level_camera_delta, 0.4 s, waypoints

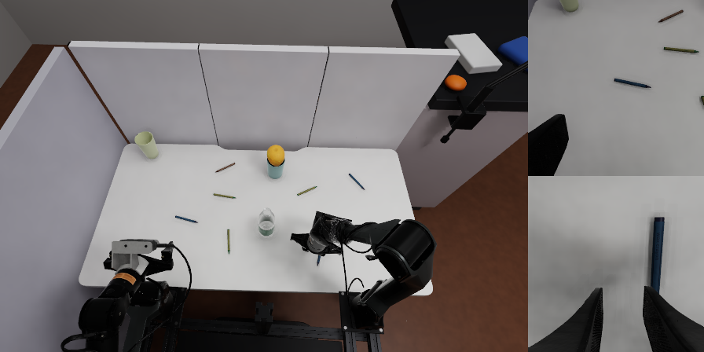R 174 958 289, 3 100 7, 95 -1 -31, 26. L -297 748 231, 4 61 79, 100 -3 -3, 100. Camera 1005, 1 86 52, 100 -1 0

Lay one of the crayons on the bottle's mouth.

R526500486500500500499
